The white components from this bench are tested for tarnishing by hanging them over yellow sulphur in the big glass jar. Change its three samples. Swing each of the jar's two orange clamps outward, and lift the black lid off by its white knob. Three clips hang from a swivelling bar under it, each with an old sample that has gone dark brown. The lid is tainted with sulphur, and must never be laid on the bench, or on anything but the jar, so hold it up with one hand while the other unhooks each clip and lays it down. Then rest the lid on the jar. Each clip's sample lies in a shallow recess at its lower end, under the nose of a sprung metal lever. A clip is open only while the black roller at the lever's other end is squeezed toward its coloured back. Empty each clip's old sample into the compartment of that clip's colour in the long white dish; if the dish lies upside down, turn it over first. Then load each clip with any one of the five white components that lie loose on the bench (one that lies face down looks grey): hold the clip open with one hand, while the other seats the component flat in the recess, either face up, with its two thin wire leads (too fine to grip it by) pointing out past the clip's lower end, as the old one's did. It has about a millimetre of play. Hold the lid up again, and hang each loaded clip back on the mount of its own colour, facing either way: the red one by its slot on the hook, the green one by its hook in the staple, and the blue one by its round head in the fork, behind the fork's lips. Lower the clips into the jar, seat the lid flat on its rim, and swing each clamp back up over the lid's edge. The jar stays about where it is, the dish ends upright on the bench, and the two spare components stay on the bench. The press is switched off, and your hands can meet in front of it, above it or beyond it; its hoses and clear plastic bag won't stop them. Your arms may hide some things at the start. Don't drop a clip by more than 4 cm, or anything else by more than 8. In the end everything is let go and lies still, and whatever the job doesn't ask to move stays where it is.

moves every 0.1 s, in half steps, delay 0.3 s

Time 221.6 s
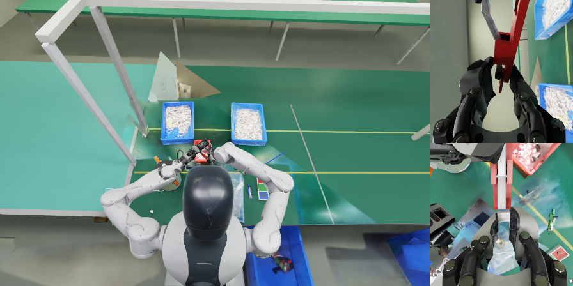C556 R499772398464588532570503571015e590732342 L486769415569498572498600504019e386745319

R487496511
R489496509
R492498505e492484503
R496498500e498484502
hold
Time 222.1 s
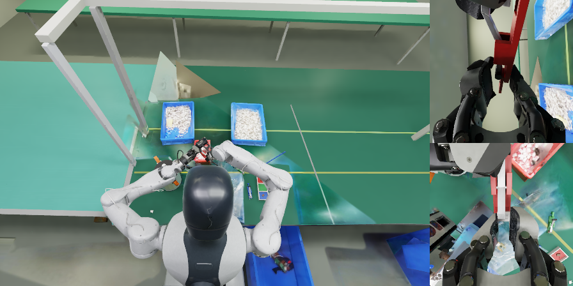C556 R497771401464588532570503571015e589728343 L486769415569498572498600504019e386745319

hold
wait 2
R498502502500502500490
R498504500500504498490
R498506500
R498504500
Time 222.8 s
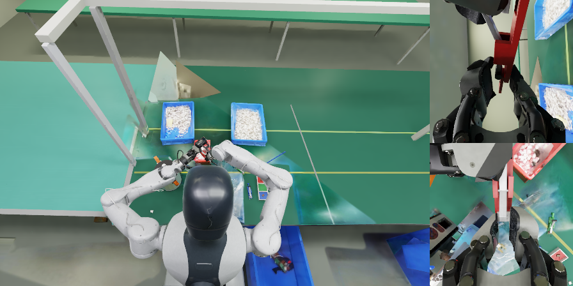C556 R496771401464588532571503571015e588726343 L486769415569498572498600504019e386745319

hold
Re502490500
Re502490500
hold
hold
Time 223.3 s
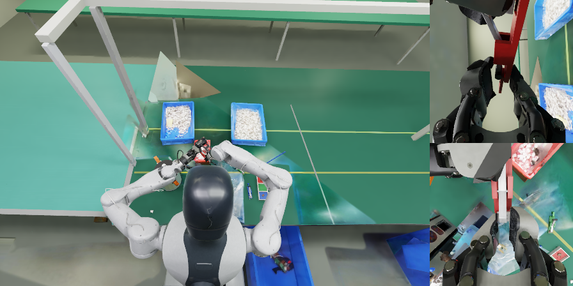C556 R496772401465588533572502570015e588726343 L486769415569498572498600504019e386745319

hold
hold
R498500500
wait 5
R500500500500500502522
R500500500500500502522
R502500500500500500518
hold
hold
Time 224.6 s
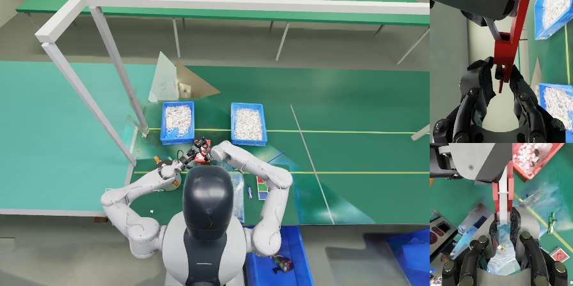C556 R496772401465588533572502570025e588725343 L486769415569498572498600504019e386745319

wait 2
R495498507504500504500
R489496511507500507500
R487498511507500507500
R491500511507500507500
R491500509507500507500
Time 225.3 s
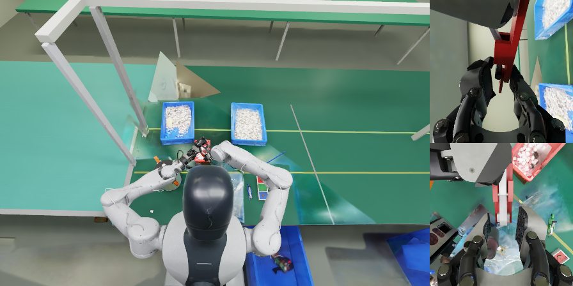C556 R495771402463586535571502570035e588726343 L486769415569498572498600504019e386745319

R491500509505500506500
R491498509505500506500
R495498507
hold
hold
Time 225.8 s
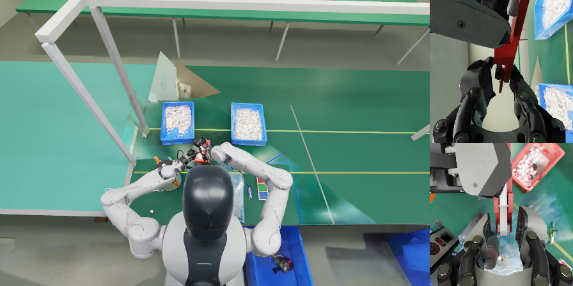C556 R492771405458582539571503570035e588728343 L486769415569498572498600504019e386745319

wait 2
R506502495
R511502489
R513502489
R513500489
R511500491500500498500
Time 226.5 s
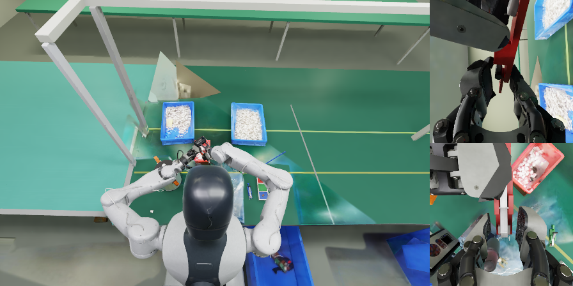C556 R492771404457581540571503570035e589728342 L486769415569498572498600504019e386745319

R511502491
R511502491
R509502493
R506502495
hold
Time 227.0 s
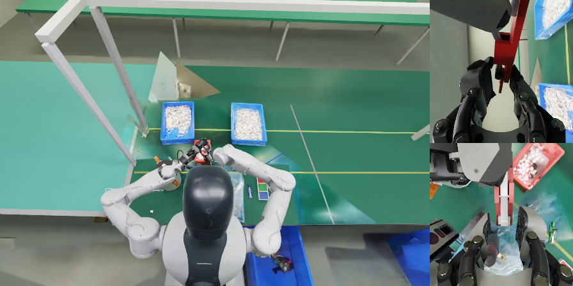C556 R495771402457581540571502570035e592728341 L486769415569498572498600504019e386745319

hold
hold
R502500500500500498485
R502500500500500498485
R500500502500500500491
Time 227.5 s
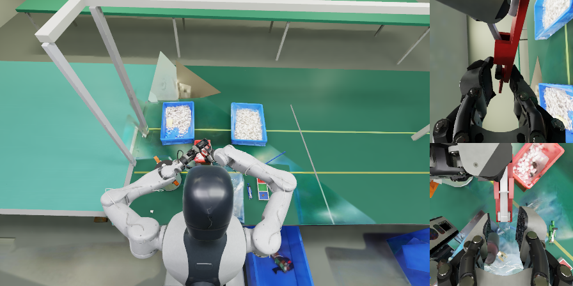C556 R496771401458581540571502570035e593728341 L486769415569498572498600504019e386745319

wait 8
R498498500
R496498500
R496498498
hold
R500500500
R498504500
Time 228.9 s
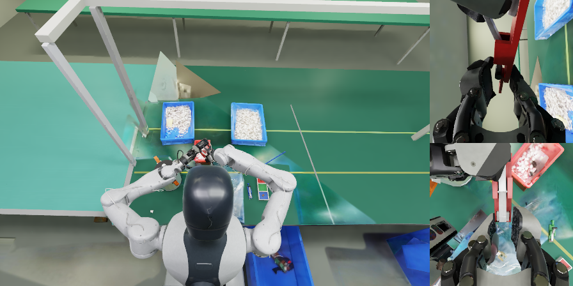C556 R496771401458582540571502570022e593728341 L486769415569498572498600504019e386745319

R498506500
R498508500
R500506500498502500479
R500504500498500500479
R500502498498500500486
R500502498500500500486
R500502498500500500486
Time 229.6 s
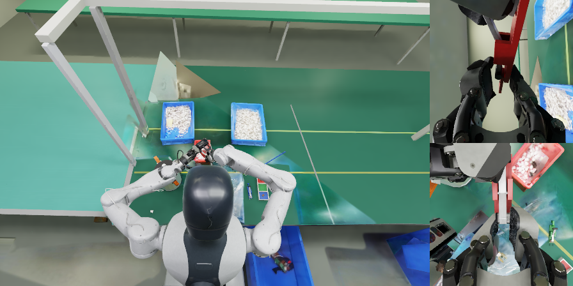C556 R496772402458581540571502570015e593729341 L486769415569498572498600504019e386745319

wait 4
R500496500
R502490500
R502490500
R500492500
R500496500
R500496500
R502496500
